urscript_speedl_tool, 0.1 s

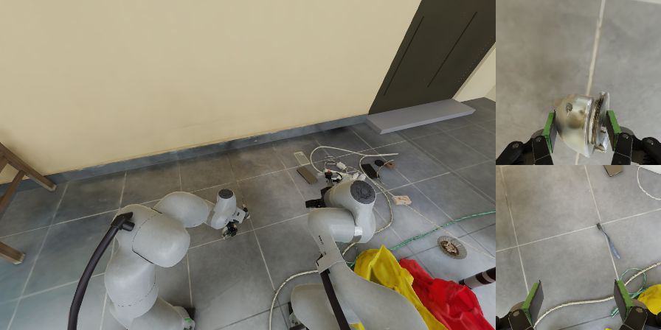R 305 754 485, -2 89 46, 100 -2 7, 88. L -116 1093 537, -2 100 -3, 43 -2 -90, 63. Camera 1154, -1 72 70, 100 1 0

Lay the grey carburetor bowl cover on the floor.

speedl(in_tool([0.000, 0.000, 0.000, 0.00, 0.00, 0.00]), a=5) # right
rq_move(0) # right
speedl(in_tool([0.000, 0.000, 0.004, 0.00, 0.00, 0.00]), a=5) # left
rq_move(188) # left
